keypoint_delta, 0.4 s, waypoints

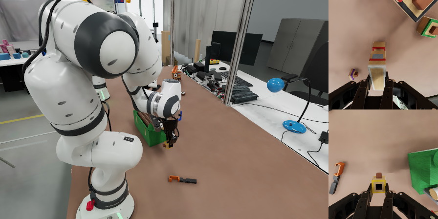R 28 613 642, 0 100 0, -33 0 94, 32. L -195 634 1230, -46 87 20, -42 -1 -91, 32. Camera 716, 0 53 85, 100 0 0

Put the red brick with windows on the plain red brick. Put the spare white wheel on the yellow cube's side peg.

R500500500490500530511500471 L501505499513499530487499473
